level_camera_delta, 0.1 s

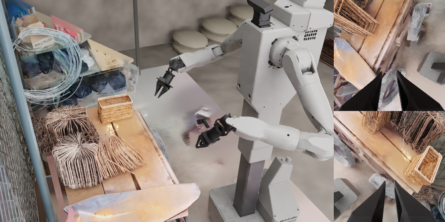R -56 1147 1844, -51 72 -47, -84 -30 45, 20. L 164 1164 1398, -58 79 19, 64 31 70, 34. Base. Camera 1333, 0 56 83, 100 0 0

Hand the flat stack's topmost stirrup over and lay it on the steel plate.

R492500486504490498501 L493496506497513495501 B500500500
